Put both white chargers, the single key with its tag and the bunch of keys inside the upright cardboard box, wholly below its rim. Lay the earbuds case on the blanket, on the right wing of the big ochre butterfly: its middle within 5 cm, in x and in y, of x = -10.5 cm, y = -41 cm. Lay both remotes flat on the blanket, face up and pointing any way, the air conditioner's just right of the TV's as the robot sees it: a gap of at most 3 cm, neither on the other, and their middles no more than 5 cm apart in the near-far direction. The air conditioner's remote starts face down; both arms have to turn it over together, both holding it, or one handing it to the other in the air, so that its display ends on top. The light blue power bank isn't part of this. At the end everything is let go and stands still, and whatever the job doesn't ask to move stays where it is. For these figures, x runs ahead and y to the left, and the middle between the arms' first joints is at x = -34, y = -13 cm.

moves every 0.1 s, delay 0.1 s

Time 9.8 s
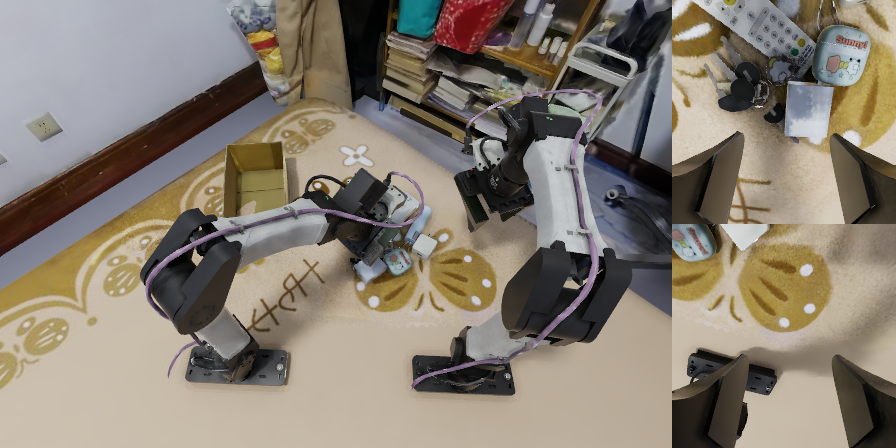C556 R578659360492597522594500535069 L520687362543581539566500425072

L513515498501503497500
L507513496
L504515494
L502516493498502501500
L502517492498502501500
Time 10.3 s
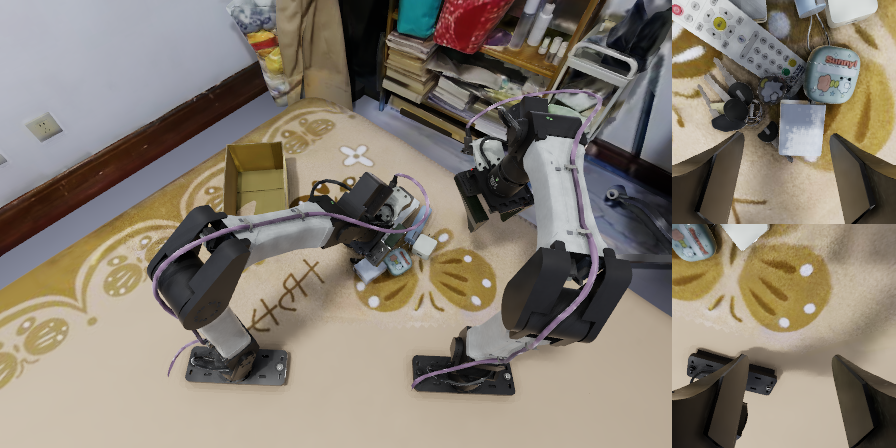C556 R578659360492597522594500535069 L524688363547578541565501424072

L501514493498502502500
L501508496
L502502499
hold
hold
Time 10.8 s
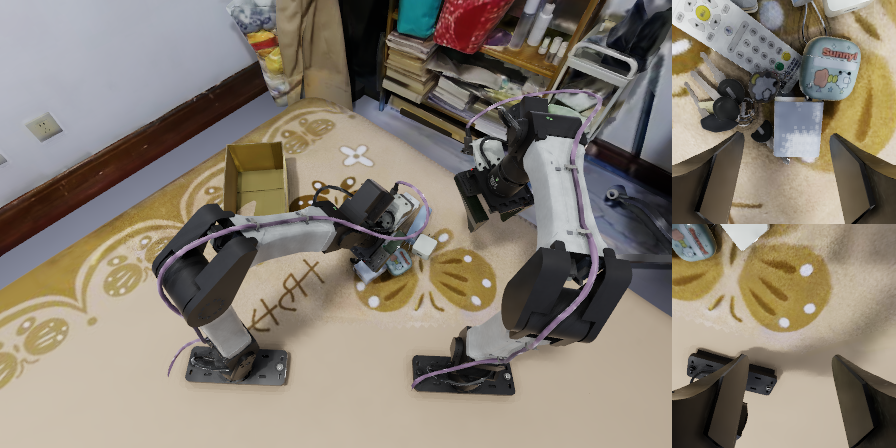C556 R578659360492597522594500535069 L524692361546579539564500423072

hold
hold
L503510496499501500500
L506519492498502500500
L506529493
L505533496
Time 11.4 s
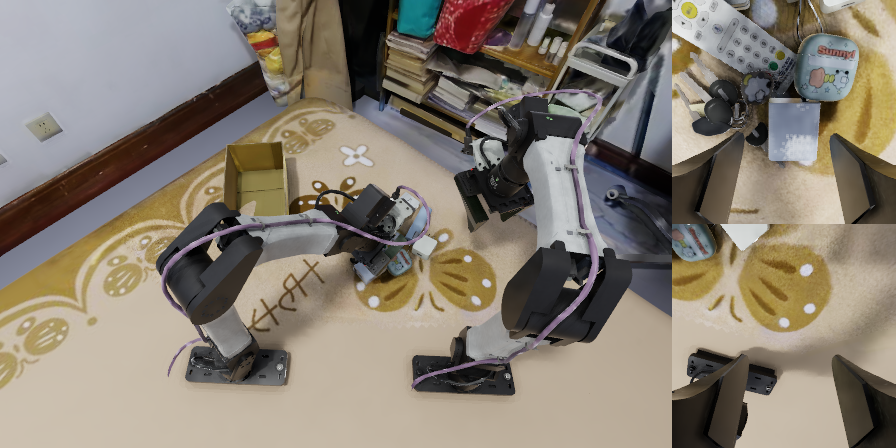C556 R578659360492597522594500535069 L525696360546580538563500422072

L504527500
L505521502501500497500
L507508504502500496500
L507501504502500496500
L506497503501500497500
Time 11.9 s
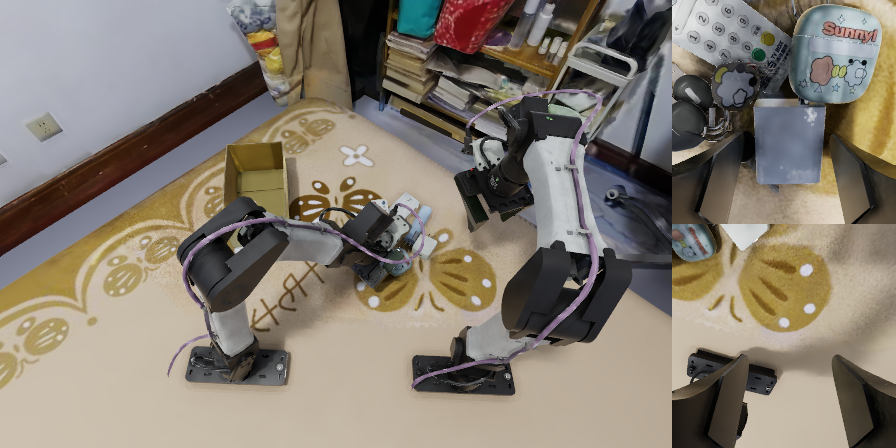C556 R578659360492597522594500535069 L525707358545582536562500422072

L504498501
L502499500
L502499500
hold
hold
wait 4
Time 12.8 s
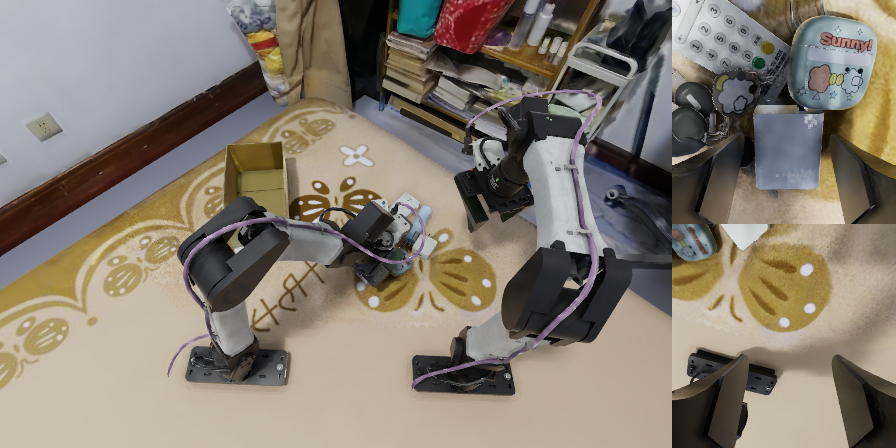C556 R578660360492597522594500535069 L526706359547580537562500422072

hold
L500499501500500500460
L500499501501500500460
L500499501501500500460
L500499501501500500460
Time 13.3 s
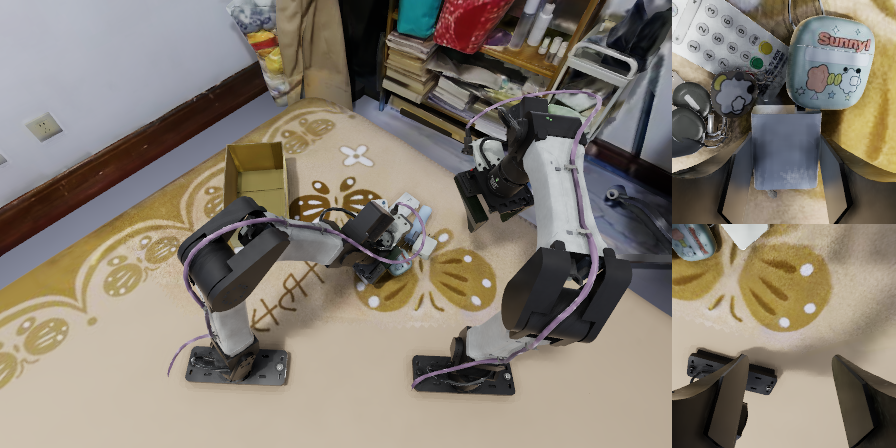C556 R578660360492597522594500535069 L526706359547580536562499422052

L500499501501500500460
L500499501501500500460
L495493497
L489487492
L488466494
L487445496500498500490
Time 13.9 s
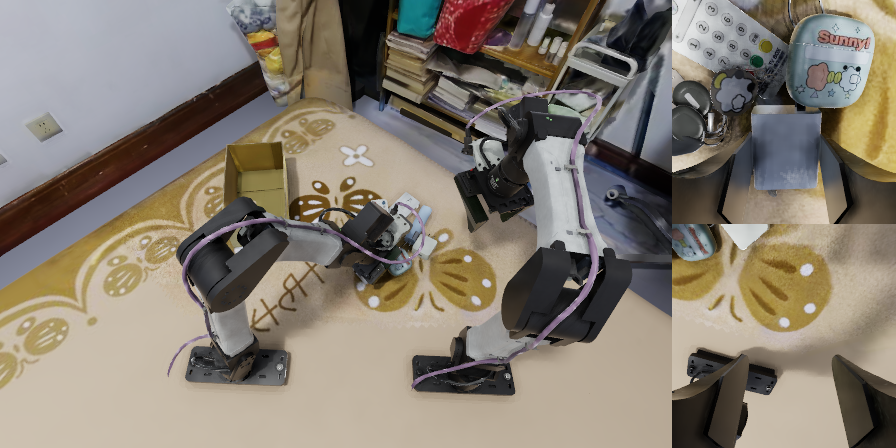C556 R578660360492597522594500535069 L525706358547581536562499422052

R494506501499498499500 L478430510501493500490
R487513501498497499500 L470422522501489500490
R474526501497495498500 L449435535499482501490
R463534505497494497500 L434452541497478503490
R455542508498494497500 L427465541496476504490
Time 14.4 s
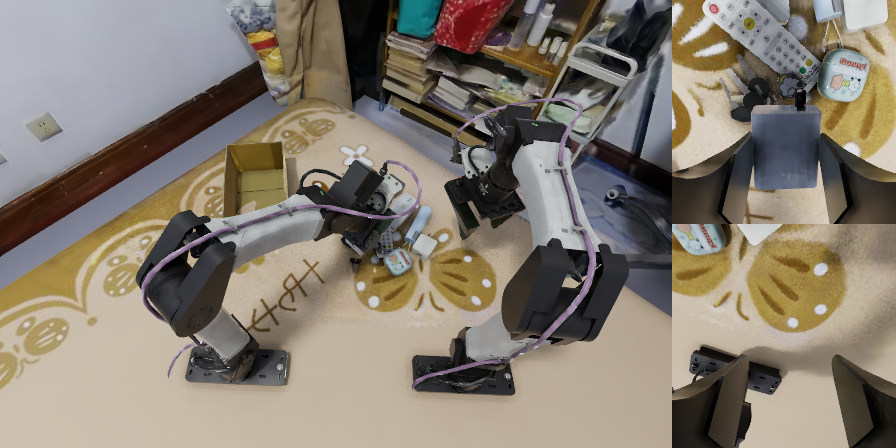C556 R575664358491598517592502538069 L520682366546577544569499428052

R452546511499495496500 L428468539496477503490
R450551513498495496500 L432464541498477502490
R449555515497496496500 L435464543498478502490
R452553515497497496500 L436468544497478502490
R455549514498497496500 L435473543496477502490
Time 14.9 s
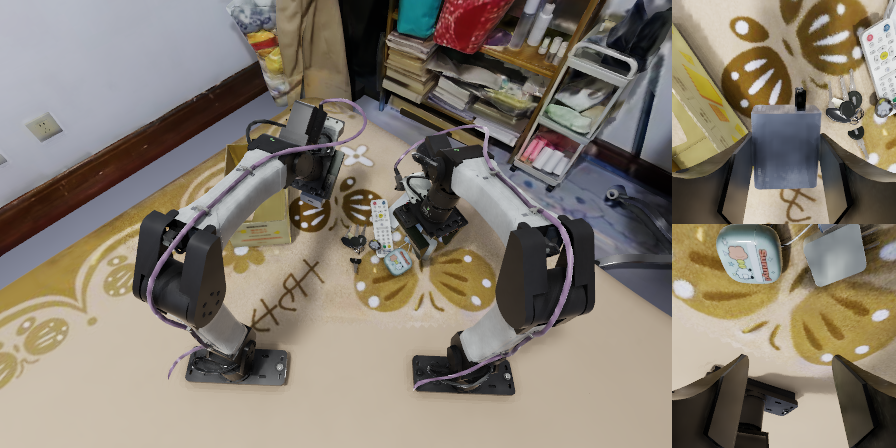C556 R552684357493599507585503552069 L490666390526578557592499460052

R466537512500499497500 L434473541496476502490
R474529510501500498500 L433471541496475502490
R486518508 L432475542496474501490
R493512506 L430481542496473502490
R496509503 L440511530495476502490
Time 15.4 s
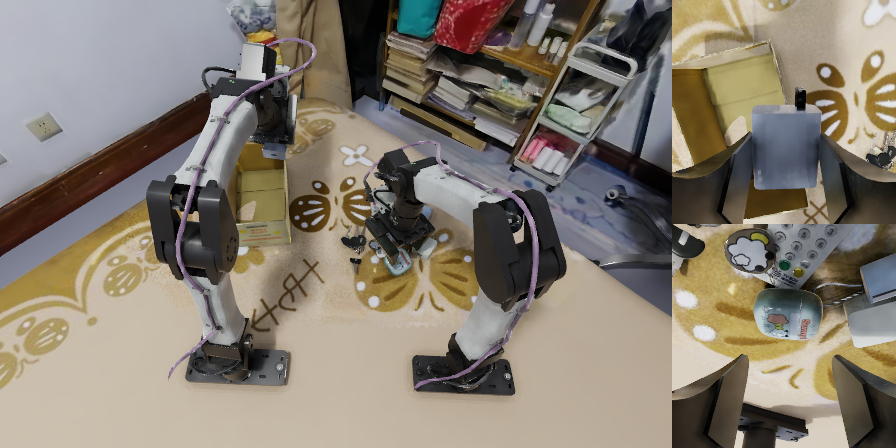C556 R541695360494600506583502555069 L466654413508578563599498490052

R498508501 L451538520495480502490
R498508500498500497500 L469547505495487502490
R499508500498500497500 L481543505498491502490
R499507500 L487523506501494502490
R499503501 L489506508504495502490
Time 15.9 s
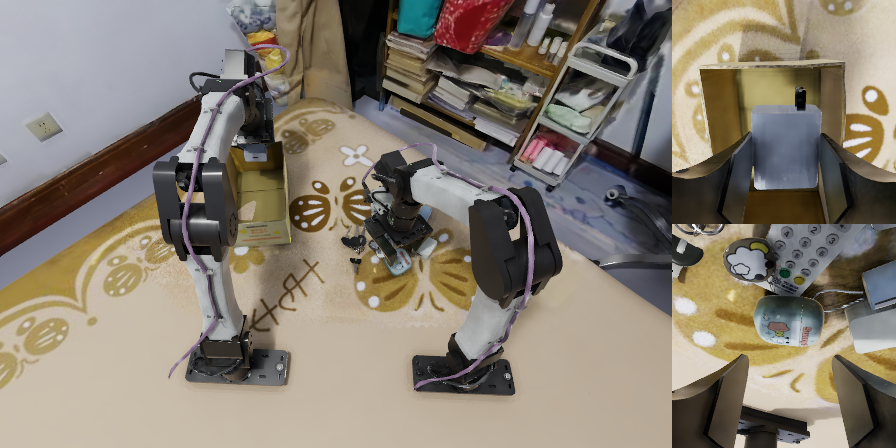C556 R541697360495600505584501555069 L454668419497583556600498507052

R499500502 L489498508504496502490
L489499504503496503490
L489500502501496503490
L489501501501496503490
L490500500500496502490
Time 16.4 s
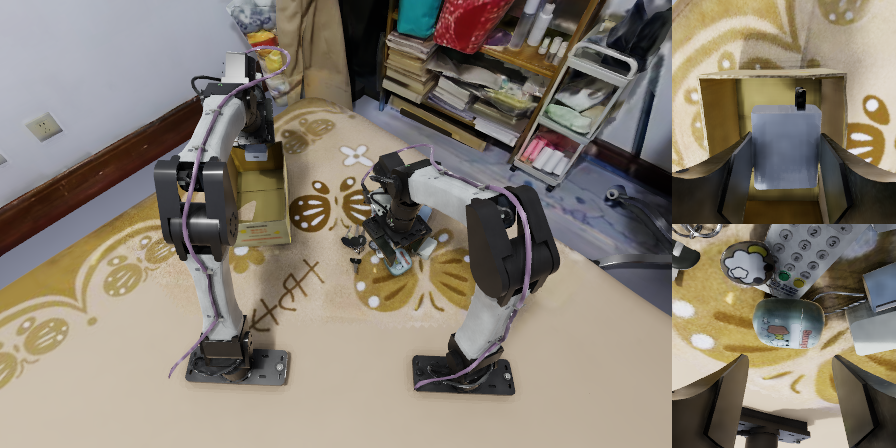C556 R541697361496600505584501554069 L453668421496581559600498508052

L492501500500497501490
L495500499
hold
hold
hold
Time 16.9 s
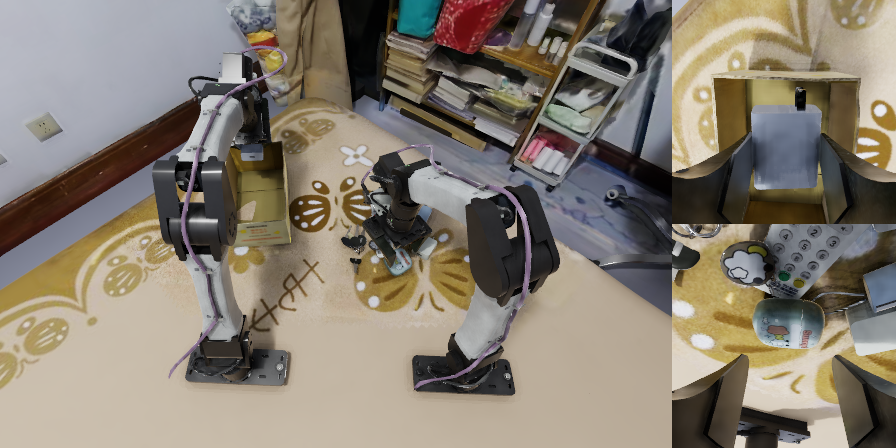C556 R541698361496600505584501554069 L451668421493580559599500512052

hold
R499502501500501501500 L502509497
R499505501500503501500 L502519495501501500490
R499512500500504501500 L502534495
R500518499500505501500 L502536499503501500490
R501523498500504501500 L502532506506501500490
R502526495499503500500 L502531512509501500490
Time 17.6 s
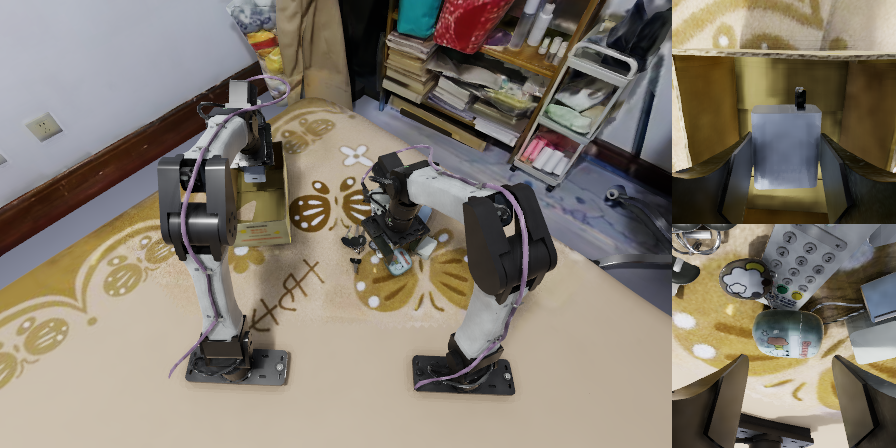C556 R540700362496600506585500552069 L451685416493584553599501512052

R502525495 L501532513508501500490
R502522496 L501534513507501500490
R502519496 L502528513506501500490
R503517495 L502524511504501500490
R503513495 L502512509504501500490
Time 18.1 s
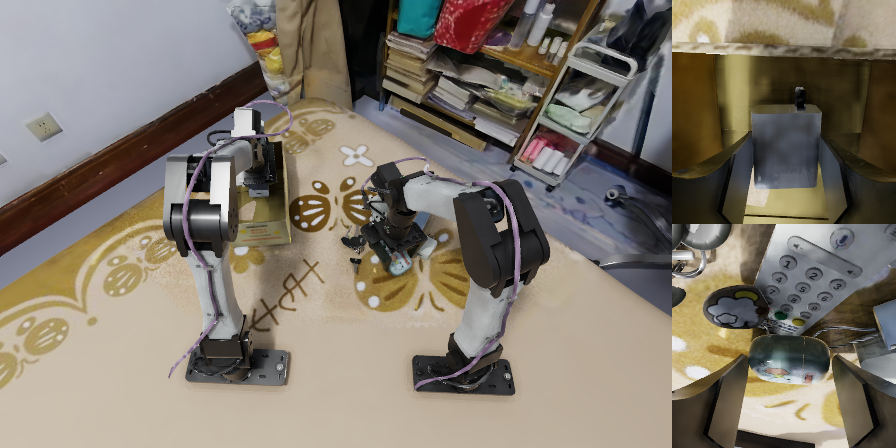C556 R540707362495600506586501551069 L451699417493582557599500512052

R503510494 L502503508504501500490
R504507493 L502502506
R504507492 L502502503
R504506492 L502502502
R504506491 L502503501
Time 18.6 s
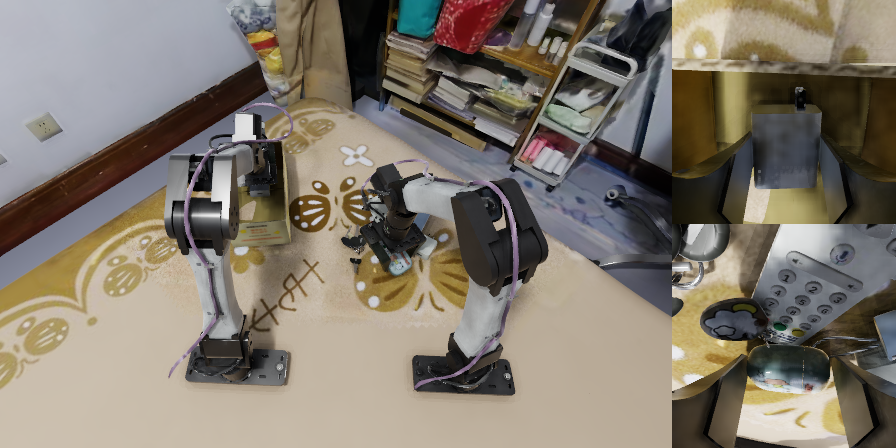C556 R540708363495600507586500551069 L451701419493580560599500512052

R504505493 L502503501
R503503496 L501503500
R502502497 L501502500
R501502496 L501502500
R501502496 L501502500
R501502496 L501502500
R502502497 L501502500
R502502496
R501502496
R501502496
R501502496 L501501500
R502502496
R501502496499500500460 L501501500499501500514
R501502496499500500460 L501501500499501500512
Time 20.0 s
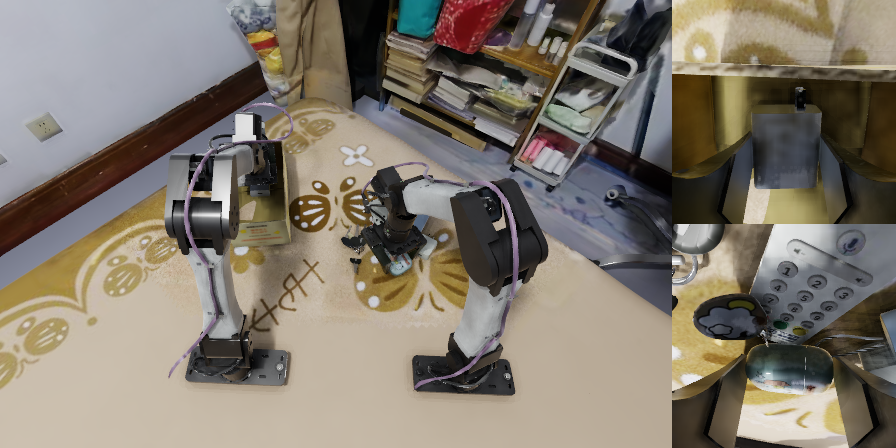C556 R540709362496600507586500550065 L451701419493580560599500512052

R500502496498500500460 L501501500499501500510
R500502496498500500460 L501494500
R501502496498500500460 L500495500
R501502496 L500495500
R501491496 L500484500
R501480496 L500473500
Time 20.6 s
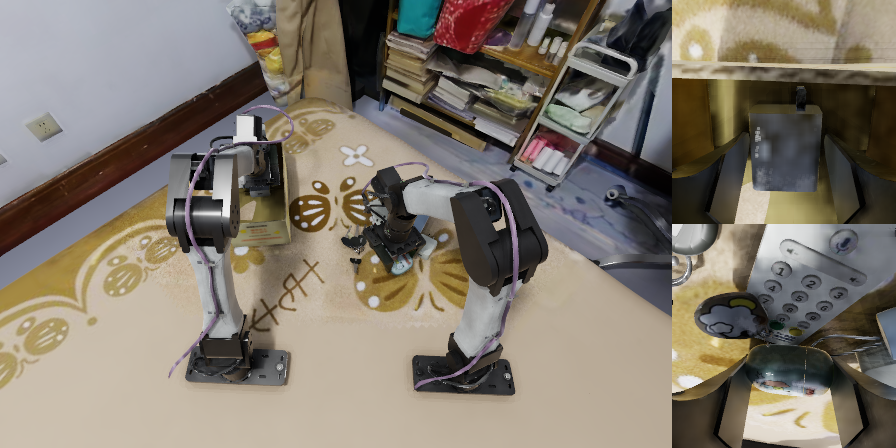C556 R541709362497600507586499550060 L451703419493580559599500511063

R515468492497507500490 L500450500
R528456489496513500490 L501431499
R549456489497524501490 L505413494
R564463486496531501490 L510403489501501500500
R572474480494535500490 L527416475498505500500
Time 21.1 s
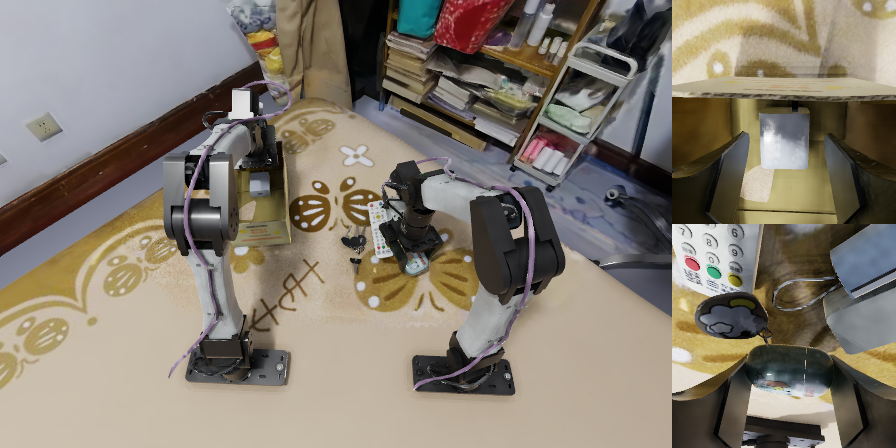C556 R552702359499600504594500535046 L451685423493579560599500511063

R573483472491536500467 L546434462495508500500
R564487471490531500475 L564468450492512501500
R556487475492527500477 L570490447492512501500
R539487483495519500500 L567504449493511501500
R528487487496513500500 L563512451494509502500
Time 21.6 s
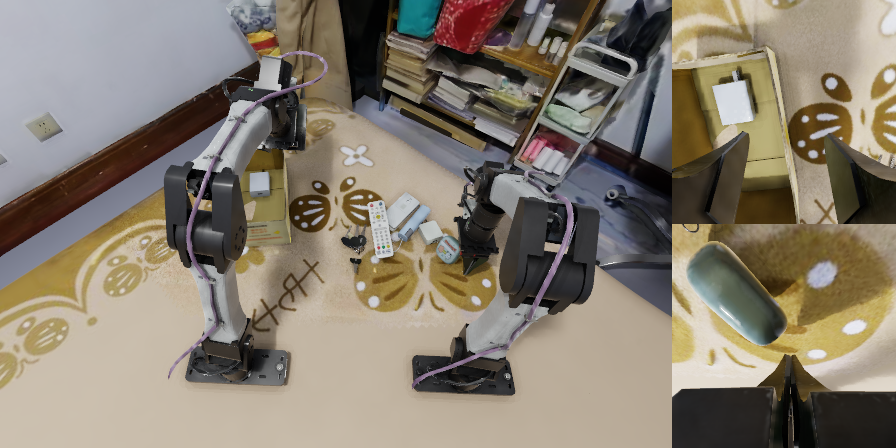C556 R578699352498600497600502491000 L471666415503580560600500494063

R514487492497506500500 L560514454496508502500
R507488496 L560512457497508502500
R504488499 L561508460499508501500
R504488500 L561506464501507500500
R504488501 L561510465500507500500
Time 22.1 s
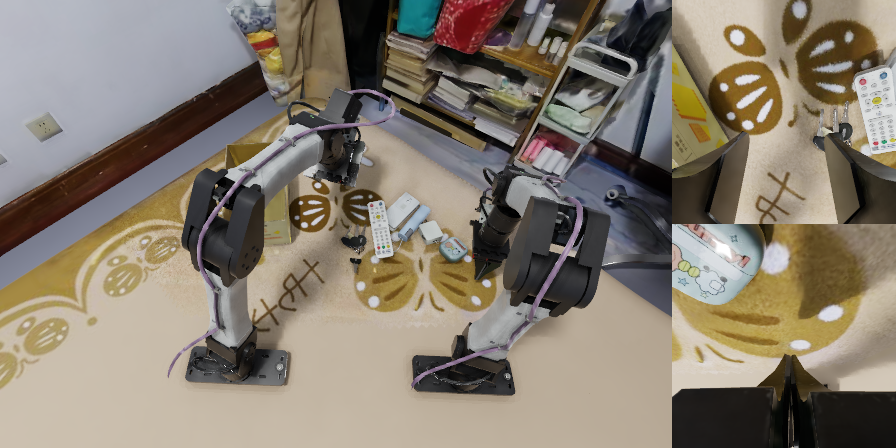C556 R584698349497600494598502480000 L504674396514585550596501470063

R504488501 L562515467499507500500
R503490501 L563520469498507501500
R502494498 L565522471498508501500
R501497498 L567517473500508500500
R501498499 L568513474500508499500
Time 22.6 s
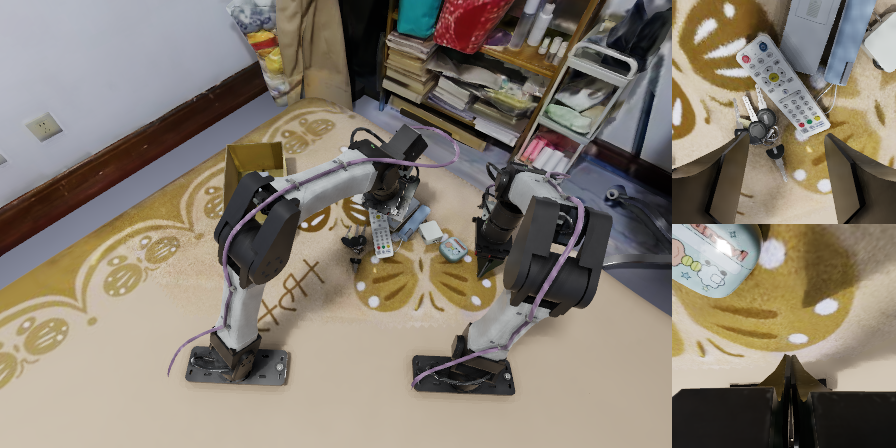C556 R584696349497600493598502479000 L532682380522588543588501452063

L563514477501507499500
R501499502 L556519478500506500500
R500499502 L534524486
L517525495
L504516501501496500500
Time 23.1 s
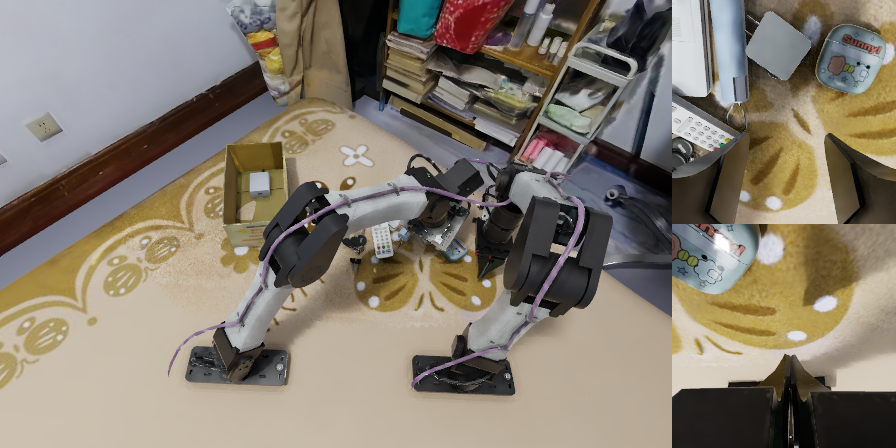C556 R585696349497600492598502480000 L556690368529588537579500439063

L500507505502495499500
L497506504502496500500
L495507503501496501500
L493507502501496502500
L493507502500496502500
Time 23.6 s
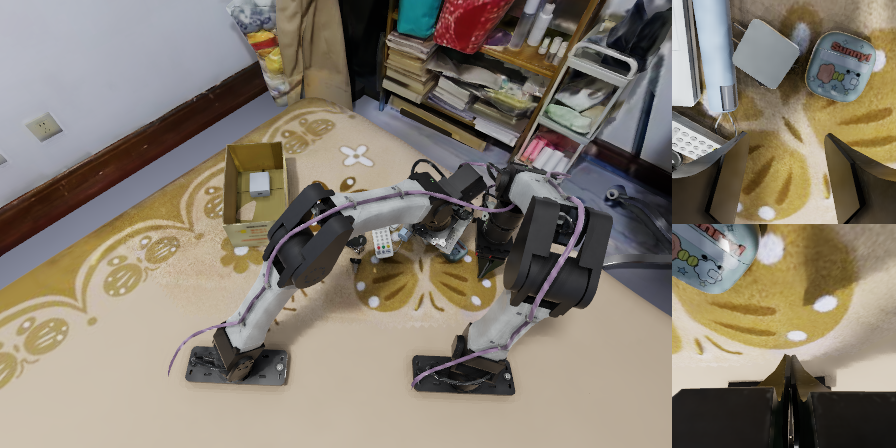C556 R585696349497600492598502480000 L558691369531587538579499439063

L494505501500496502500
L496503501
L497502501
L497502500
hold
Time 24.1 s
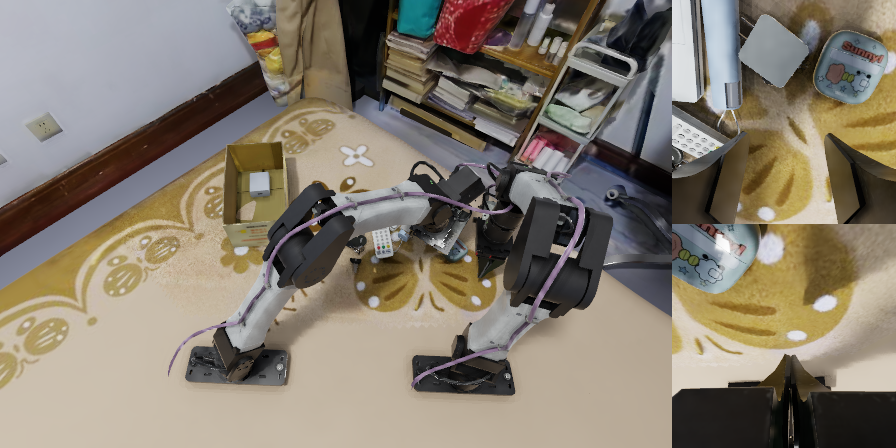C556 R585695349497600493598502480000 L557693369528588539581500442063

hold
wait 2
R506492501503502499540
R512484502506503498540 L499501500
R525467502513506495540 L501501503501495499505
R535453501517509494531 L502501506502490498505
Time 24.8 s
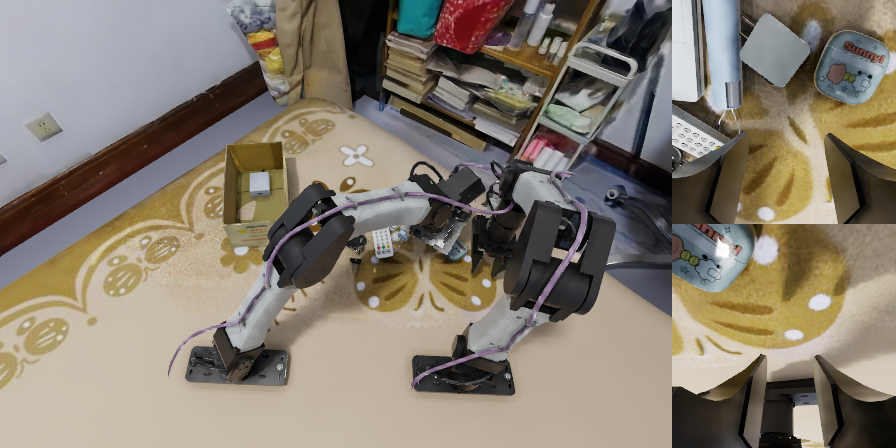C556 R586694349498600496598501478039 L557693369528588539581500442063

R544441499520511493525 L504500512504480497500
R547435498521511493511 L507500517506472495500
R542440497519510494500 L511497521508466494500
R536447498518508496500 L512491522510462492500
R523463500514504499500 L511488522511460492500
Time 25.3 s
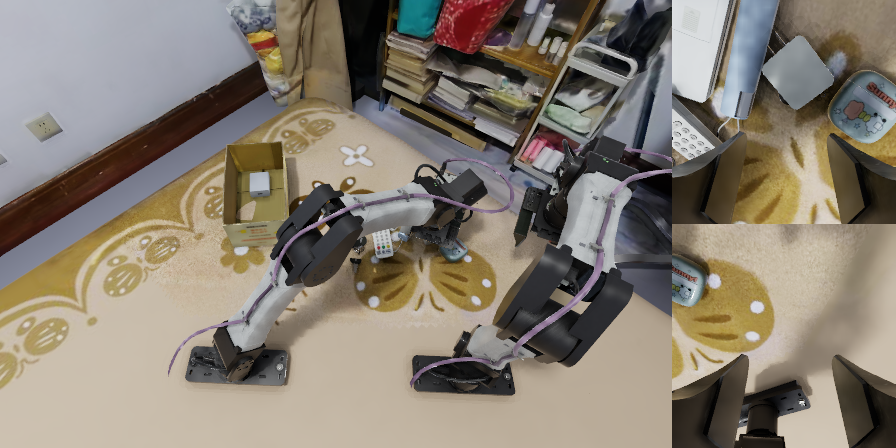C556 R607667350516595527591496458070 L557695375517585550595500467067

R515474502511502501500 L509490519510459493500
R504488504506499502500 L506492517509460494500
R499496504504498503500 L502495515509461496500
R497500505503498503500 L496495509507467498500
R497500504502498503500 L493496504505474500500
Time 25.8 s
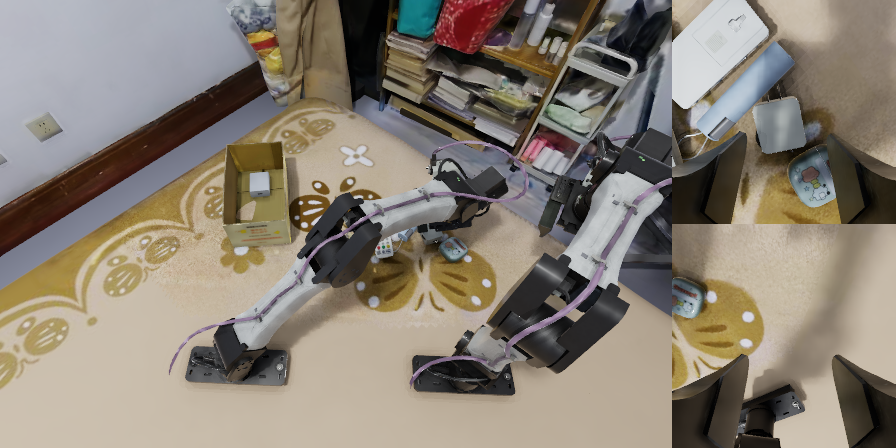C556 R613658349521591535589498454070 L563694384500578563599491511067

R498500504502498502500 L490496497503484502500
R498500504502498502500 L489496494501491503500
R499500504 L490496492501496504500
R500500503 L495496493501498503500
R501500503 L497495494501499503500
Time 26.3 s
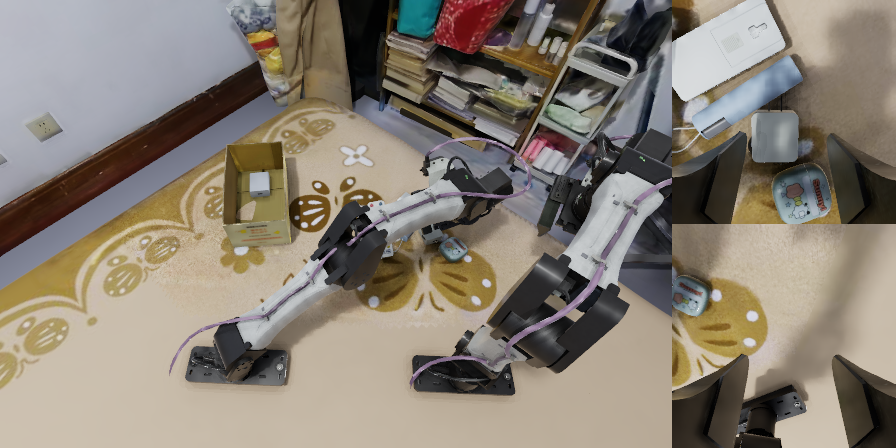C556 R612658350518591537589500455070 L563694387488575565594487532067

R501500502 L497496494500500503500
R501500502 L499495495
R501501501 L499497497
R502501501
R502501501
